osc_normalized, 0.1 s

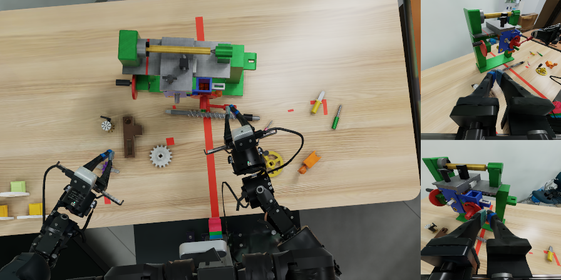R 347 -58 221, 96 22 -17, 22 -98 -2, 0. L 268 217 227, 78 -57 -26, -59 -81 0, 0. Camera 175 0 1470, 8 -1 -100, -9 -100 0

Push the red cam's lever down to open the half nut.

[-0.001, -0.006, -0.013, 0.000, 0.000, 0.000, 1.00, 0.000, 0.000, 0.000, 0.000, 0.000, 0.000, 1.00]
